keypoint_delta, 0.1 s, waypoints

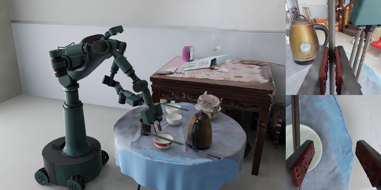R 83 722 1382, 29 94 -20, -58 0 -81, 45. L 38 668 1632, 64 7 -77, -77 -1 -64, 6. Camera 880, 0 34 94, 100 0 0

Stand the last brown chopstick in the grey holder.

R500501503503500502498499495 L501516501503501502494501494
